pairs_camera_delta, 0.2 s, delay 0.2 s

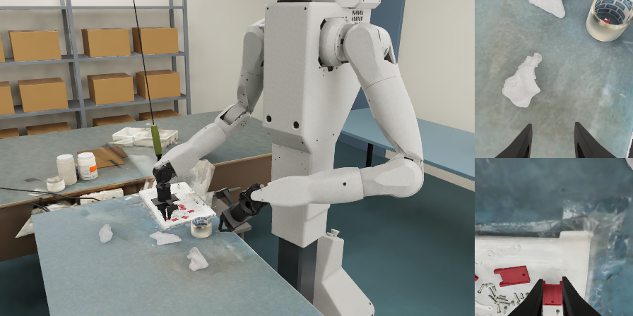R -302 257 1793, 4 93 36, -88 21 -43, 16. L -45 239 1452, -52 56 65, 64 -26 73, 34. Base. Head -55 55. Camera 882, 0 -94 -34

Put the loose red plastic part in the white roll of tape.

R: position x=+7 y=-50 z=-30 rotation rx=-1.3 ry=-1.7 rz=+0.9 grip=-16 | L: position x=+0 y=+0 z=+0 rotation rx=+0.0 ry=+0.0 rz=-0.1 grip=+1 | base forward=+0 left=+0 turn_left=+0.0
